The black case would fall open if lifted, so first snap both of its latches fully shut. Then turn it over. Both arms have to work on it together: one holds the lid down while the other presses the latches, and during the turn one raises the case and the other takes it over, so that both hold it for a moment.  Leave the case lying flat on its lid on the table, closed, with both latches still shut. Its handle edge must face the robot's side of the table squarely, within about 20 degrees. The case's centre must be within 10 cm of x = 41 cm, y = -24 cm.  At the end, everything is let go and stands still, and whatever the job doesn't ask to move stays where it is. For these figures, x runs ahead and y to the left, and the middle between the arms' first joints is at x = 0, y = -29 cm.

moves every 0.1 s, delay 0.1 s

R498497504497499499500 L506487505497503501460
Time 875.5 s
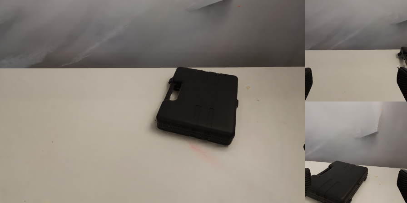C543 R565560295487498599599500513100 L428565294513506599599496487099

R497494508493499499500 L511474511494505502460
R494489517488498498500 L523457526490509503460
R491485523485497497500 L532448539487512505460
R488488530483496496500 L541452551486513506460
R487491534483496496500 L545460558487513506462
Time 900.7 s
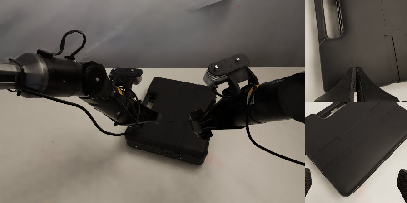C543 R529585329471576557589500546100 L490602340536586536588481457000

R497475508509500504500 L497497504
R497482506506500503500
R498489504503500502500
R499494503
R500498501
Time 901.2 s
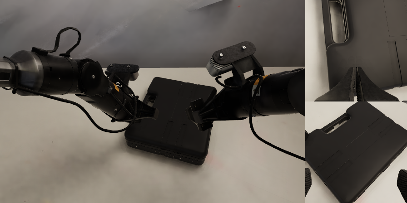C543 R528578331467570563589500546100 L489600342536585538589481458000

hold
hold
hold
R510496512506503499500 L503500510499500503530
R519490525513506499500 L506500521498500505530
R525475541526505501500 L506502540498497510521
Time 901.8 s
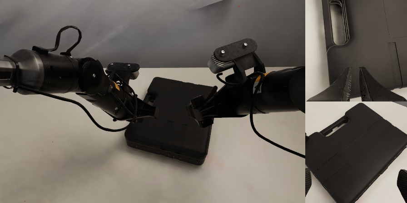C543 R529576333468568566589498545100 L490600344535585539589482457017

R526466548534501503500 L502507552496493514500
R511467534534490507500 L497514554497490515500
R495471517529480511500 L492519549497489515500
R473493485512469514500 L494526534496492511500
R461512463498463514500 L497530521495496507500
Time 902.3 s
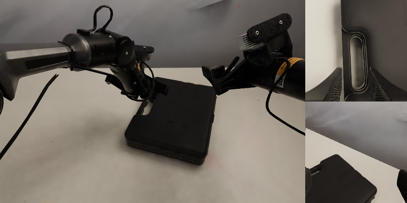C543 R536562348459531586588487547100 L492602365518590541594497465029

R462527452487465511500 L499534512495498504500
R470533450481470508500 L501536508495499503500
R481529459482479505500 L500532505495499502500
R488525468484485503500 L499527503496500502500
R493519480489492501500 L498517501497500501500
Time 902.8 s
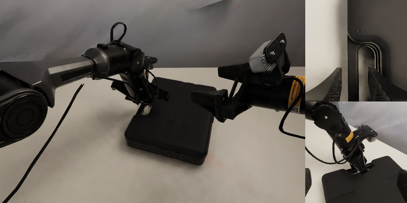C543 R525567332424532557562506578100 L491615370512592537595500468029

R496514488493496500500 L499510500
R498512493495498500500 L500505500
R498510495496499500500 L501504500
R498510495496499500500 L501504499
R499510495496499500500 L501504499
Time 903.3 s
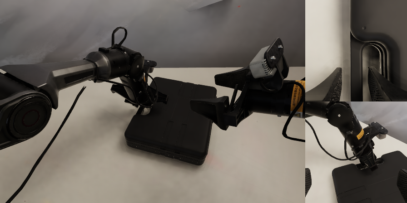C543 R524569330423533554560509580100 L491616370512593536595500468029

R499508496497499500500 L501503499
R499505497 L501503499
R499502499
hold
hold
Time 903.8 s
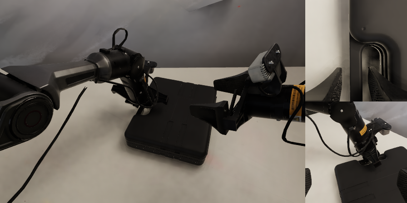C543 R524571329422535553559511580100 L491617370512593535595500468029

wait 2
L500500499499500500471
L500500500499500500471
L500500500500500500484
L500500500500500501488
L500500500500500501488
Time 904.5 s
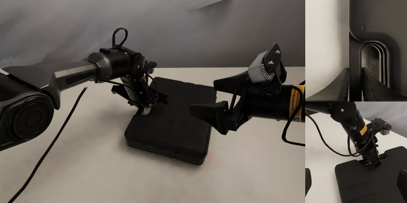C543 R524571329422535553559511580100 L491617370512593535595500468013

L500500500500500500488
L499494499502503502490
L499489497503506504490
L498480494505512507490
L497471491507518511490
